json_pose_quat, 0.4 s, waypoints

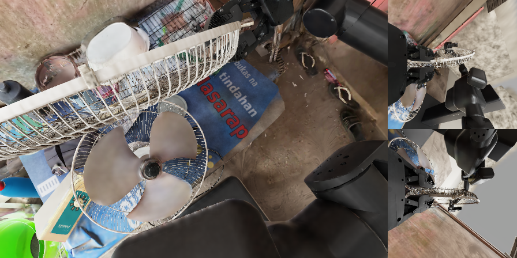R 346 -217 465, -10 99 -8, 82 13 55, 19. L 380 155 508, -41 -88 -24, -70 47 -53, 15. Camera 157 -37 793, 24 -17 -95, -57 -82 1
{"right": {"position": [0.346, -0.217, 0.465], "rotation": [0.349, -0.313, -0.665, -0.581], "gripper": 0.019}, "left": {"position": [0.380, 0.155, 0.508], "rotation": [0.404, 0.217, -0.757, 0.465], "gripper": 0.015}}

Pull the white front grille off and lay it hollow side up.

{"right": {"position": [0.377, -0.220, 0.481], "rotation": [0.256, -0.212, -0.739, -0.586], "gripper": 0.005}, "left": {"position": [0.398, 0.152, 0.506], "rotation": [0.300, 0.147, -0.793, 0.509], "gripper": 0.000}}
